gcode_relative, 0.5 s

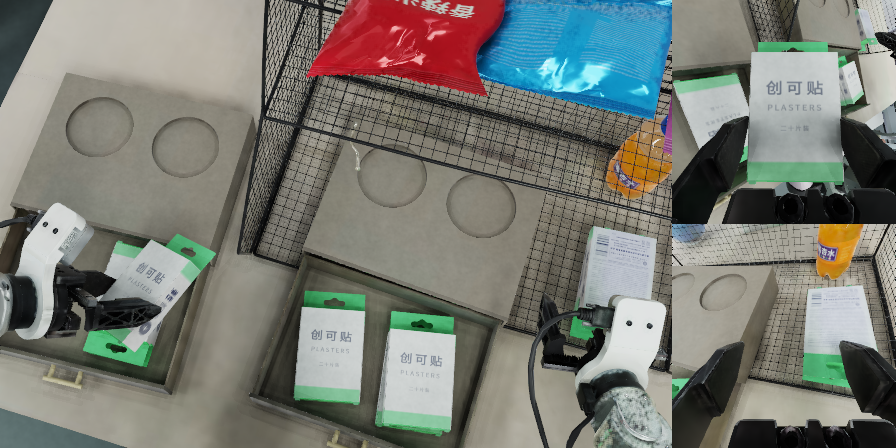R 357 -179 84, 82 22 -53, 16 -97 -17, 81. L 236 270 145, 40 -61 -68, -30 -79 53, 71. Camera 73 16 934, 34 9 -94, 26 -97 0

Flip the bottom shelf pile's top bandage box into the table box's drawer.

T1 G91 G1 X15.4 Y-25.6 Z-9.8 A-7.6 B5.6 C-3.8 S82.0
T2 G91 G1 X-3.3 Y67.4 Z-22.9 A17.0 B-0.8 C9.6 S65.8
